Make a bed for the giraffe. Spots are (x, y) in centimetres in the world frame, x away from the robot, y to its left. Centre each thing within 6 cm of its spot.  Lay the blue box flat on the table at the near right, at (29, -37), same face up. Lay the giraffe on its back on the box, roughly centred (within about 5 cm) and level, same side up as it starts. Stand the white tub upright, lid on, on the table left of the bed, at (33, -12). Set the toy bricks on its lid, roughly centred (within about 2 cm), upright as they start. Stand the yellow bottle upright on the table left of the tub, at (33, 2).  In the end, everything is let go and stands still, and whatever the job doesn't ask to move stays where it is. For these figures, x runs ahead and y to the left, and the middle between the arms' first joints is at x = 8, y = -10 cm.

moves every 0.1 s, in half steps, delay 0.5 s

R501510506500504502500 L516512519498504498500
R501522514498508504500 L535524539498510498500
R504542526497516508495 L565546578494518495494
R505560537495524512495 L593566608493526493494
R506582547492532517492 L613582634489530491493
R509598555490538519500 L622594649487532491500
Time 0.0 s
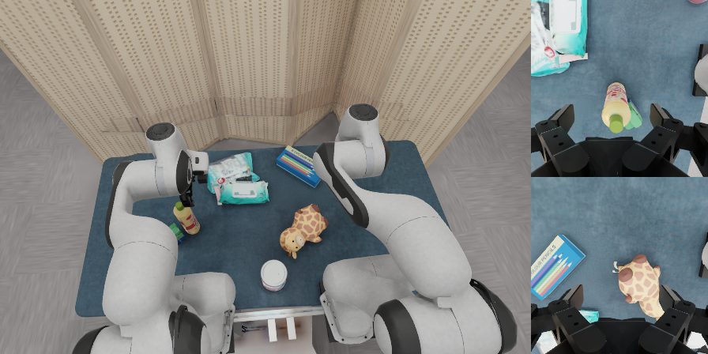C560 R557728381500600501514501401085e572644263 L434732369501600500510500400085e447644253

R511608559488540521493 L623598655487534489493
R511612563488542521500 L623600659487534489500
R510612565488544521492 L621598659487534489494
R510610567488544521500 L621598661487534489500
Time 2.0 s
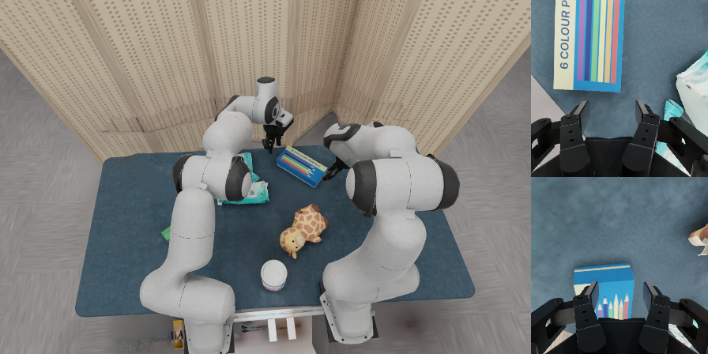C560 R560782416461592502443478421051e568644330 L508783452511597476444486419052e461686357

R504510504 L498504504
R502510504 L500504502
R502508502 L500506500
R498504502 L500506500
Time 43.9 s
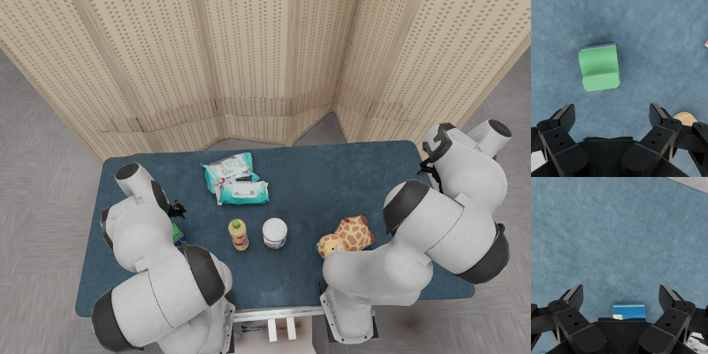C560 R641750383483599498540505409085e580638302 L406772352513599488578497562085e451639276

L483508509497498506500
L487508509
L492510505
L497508506
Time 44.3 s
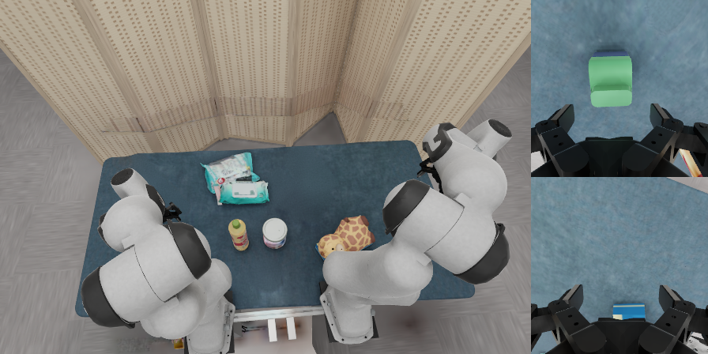C560 R641750383483599498540505409085e580638302 L404774353514598488575498566085e447638283

L502504504
L504500502
L504498500
L502496500
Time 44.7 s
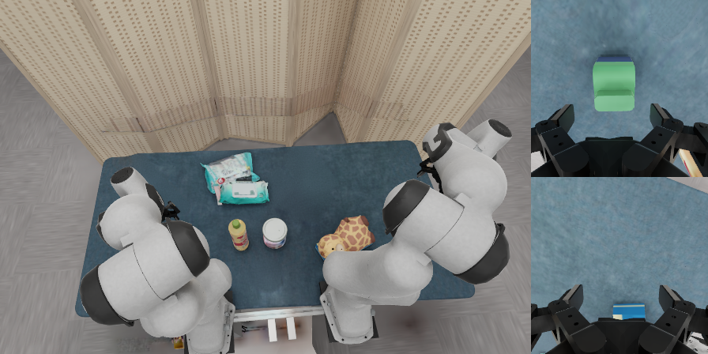C560 R641750383483599498540505409085e580638302 L402775353511599487575500566085e446638284

hold
L500496498
L500496498
L500496498
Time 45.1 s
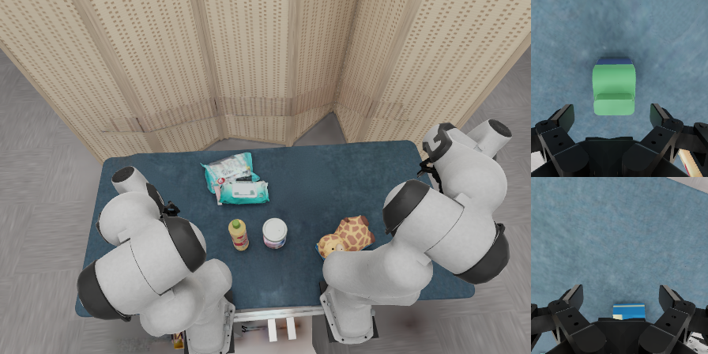C560 R641750383483599498540505409085e580638302 L402776354512598487575500566085e444638285

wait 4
L502500496
L502500496
L503502494
L503502494
L502522496
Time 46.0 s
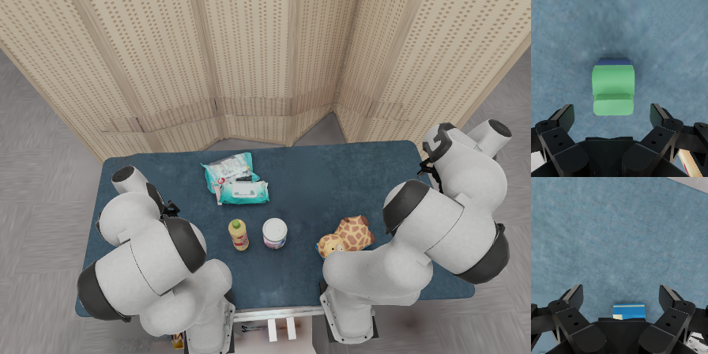C560 R641750383483599498540505409085e580638302 L402775354511599487575500566085e445638285

L502542496
L502568500
L500588502
L500590504
L499584506
L499574510
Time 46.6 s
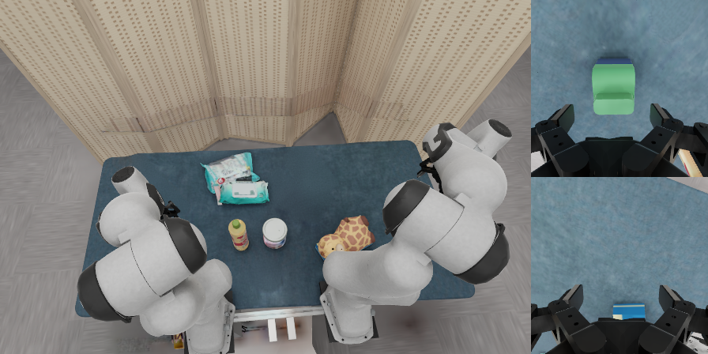C560 R641750383483599498540505409085e580638302 L403777353511599487575500566085e443638287

L499564512
L499546512
L497530514
L497520514500500498460
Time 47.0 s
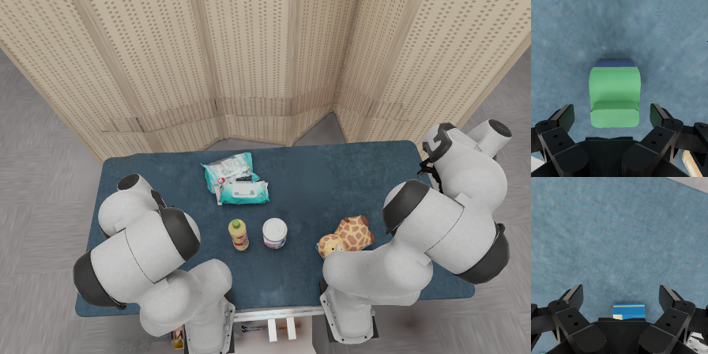C560 R641750383483599498540505409085e580638302 L403786352511599487575500566085e440638292

L495512516500500500460
L495510516500500500460
L497510516500500500460
L497510514500500500460
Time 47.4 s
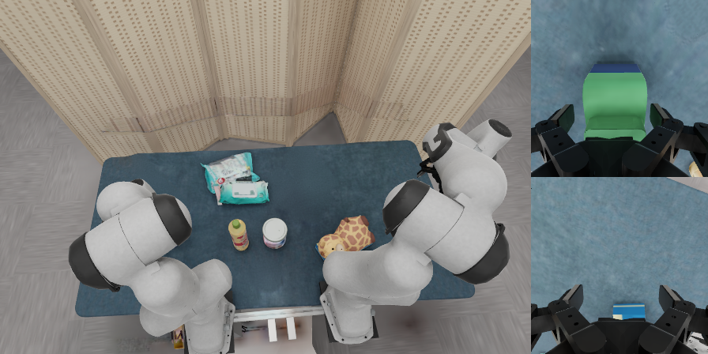C560 R641750383483599498540505409085e580638302 L403793352511598486575501566083e435639299

L499512508500500498460
L500510504500500498460
L502510502500500498460
L502510502
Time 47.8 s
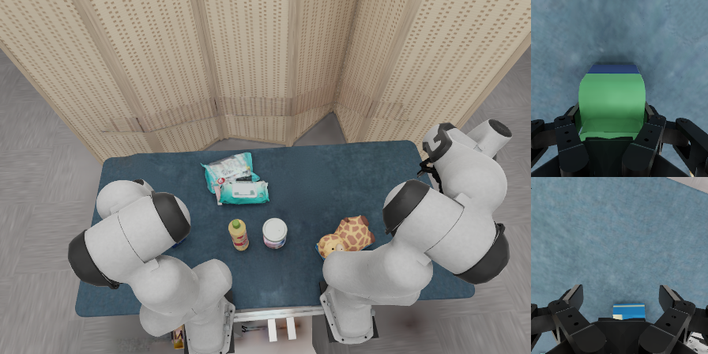C560 R641750383483599498540505409085e580638302 L403793353511599487575501566058e435640300

L502510502
L502510502
L502510502
L502510500
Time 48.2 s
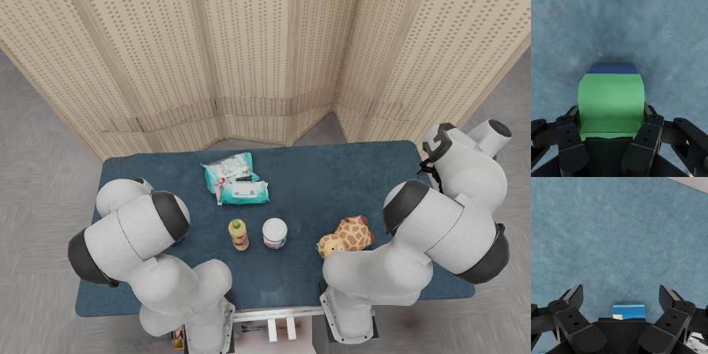C560 R641750383483599498540505409085e580638302 L402793354511599487575501566058e435640300

L502510500
L502510500
L502510500
L502510500
L502510500
L502510500
L502510500
L506484505
L511458509
L539428534498508498490
L568402554498518498490
L601392581500526500490
L626392595500532500490
L638400600500534498490
L640408600498534498490
L636414598498534498490
L632418598496534496490
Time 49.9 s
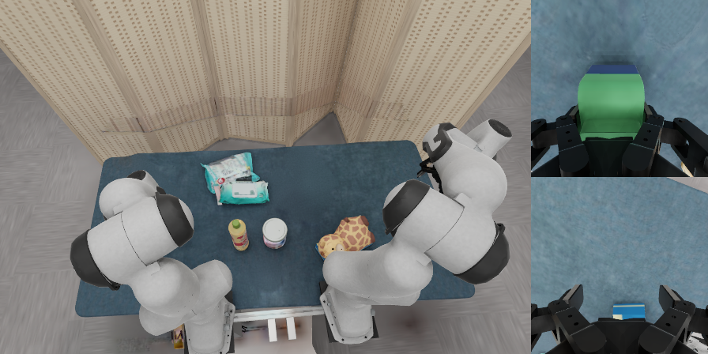C560 R641750383483599498540505409085e580638302 L408785361510598486580501560058e438639298

L641424583496538496490
L649430569494540495490
L660440526492544495490
L668446488492546497490
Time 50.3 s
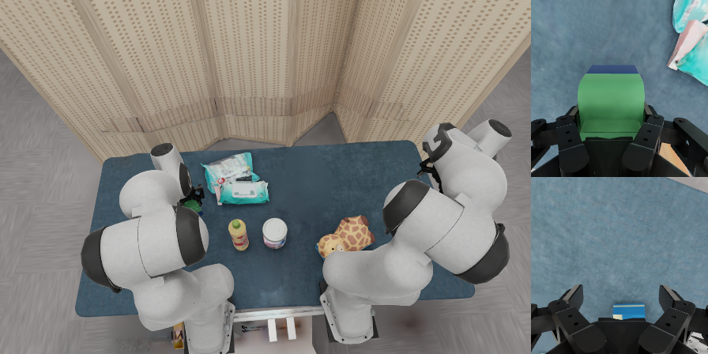C560 R641750383483599498540505409085e580638302 L430771380505599486592501540058e444638295

L660458440492544497490
L651466403494544497490
L635470373496542498490
L621472354498540500490
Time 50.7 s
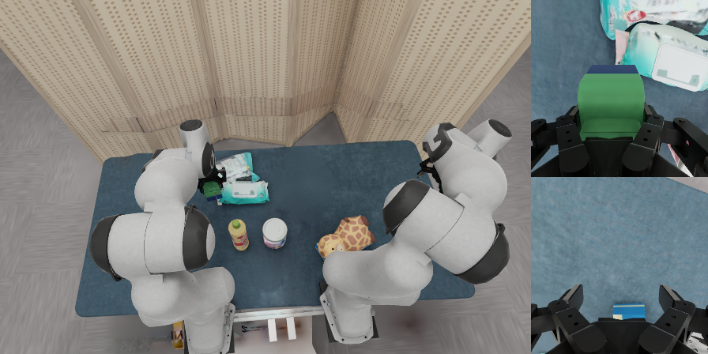C560 R641750383483599498540505409085e580638302 L449763391502599486598501522058e447639297

L612474345500540500490
L606476343500540502490
L593484353502538502490
L582492367502536502490
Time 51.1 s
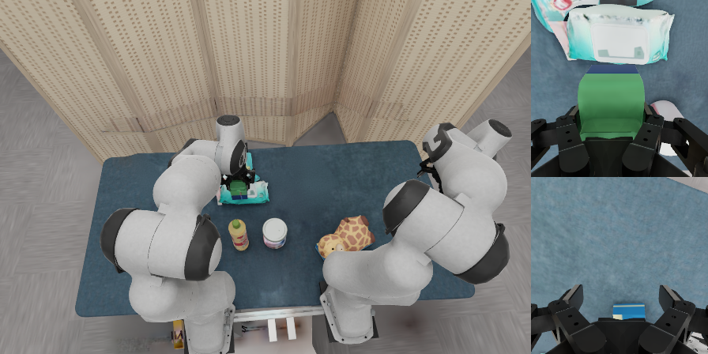C560 R641750383483599498540505409085e580638302 L478760382500598483600500497058e451639291

L549514402500524500490
L522534432500514500490
L497540462
L488542481
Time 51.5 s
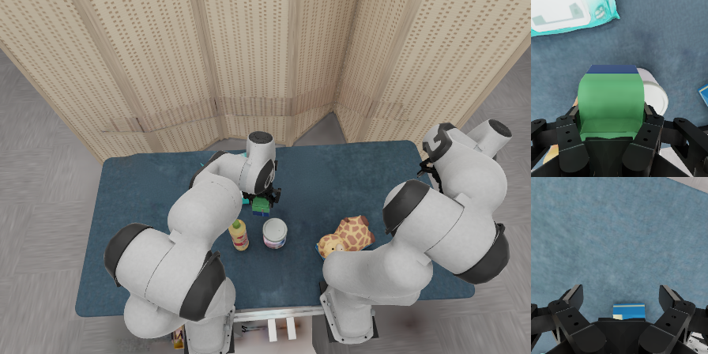C560 R641750383483599498540505409085e580638302 L496759365497598483598500480058e454639282

L489538489
L493536491
L493524491
L493516491
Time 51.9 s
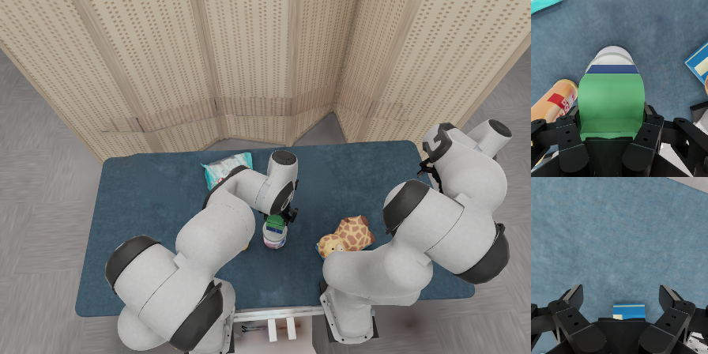C560 R641750383483599498540505409085e580638302 L504762353494598484595501469058e454639276

L491506493
L490502495
L490502495
L490502495
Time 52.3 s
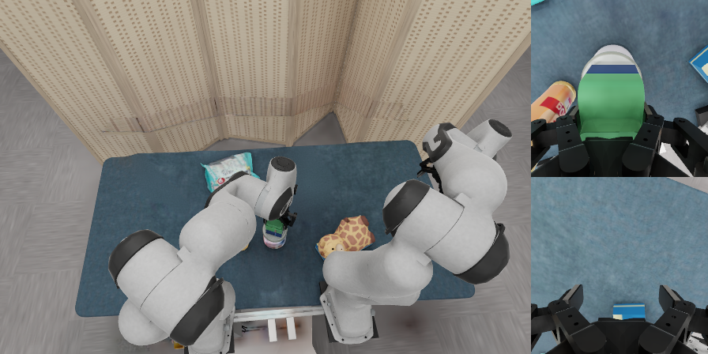C560 R641750383483599498540505409085e580638302 L504767353494598483595500469058e455639278

L490502495
L490502495
L490502495
L490502495
L490502495
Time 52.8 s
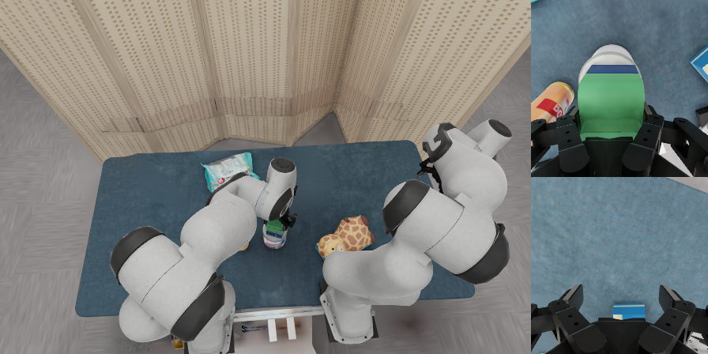C560 R641750383483599498540505409085e580638302 L504767352494598483595500469058e455639279

L492502495
L494502497
hold
hold
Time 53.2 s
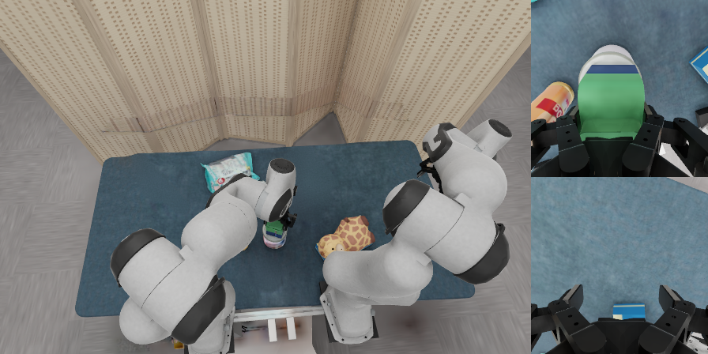C560 R641750383483599498540505409085e580638302 L504767352495599484595500469058e455639278

hold
hold
L500502498498500500527
L500502498498500500527
